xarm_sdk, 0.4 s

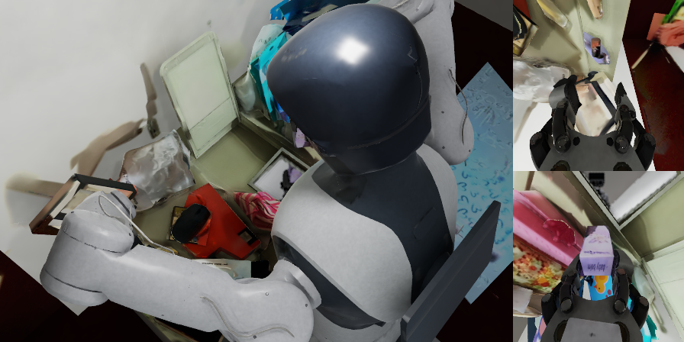R 368 -331 150, 0 0 -100, 65 76 0, 52. L 462 292 184, 27 0 -96, 0 100 0, 59. Camera -123 400 1319, 35 -38 -86, -73 -69 0
right.set_servo_cartesian([368.0, -331.3, 150.1, 179.9, 0.3, 139.6])
right.set_gripper_position(367)
left.set_servo_cartesian([461.6, 292.4, 184.3, -179.8, 15.7, 180.0])
left.set_gripper_position(419)

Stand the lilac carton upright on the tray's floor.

right.set_servo_cartesian([391.7, -297.2, 152.0, 180.0, 0.1, 139.5])
right.set_gripper_position(78)
left.set_servo_cartesian([461.8, 292.1, 184.3, -179.8, 15.7, 180.0])
left.set_gripper_position(422)
